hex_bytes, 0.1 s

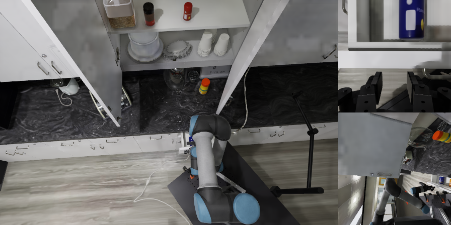R 183 1601 333, -2 98 21, 100 0 7, 30. Camera 1552, 0 92 40, 100 0 0

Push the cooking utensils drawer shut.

8577FD81A800834800A47
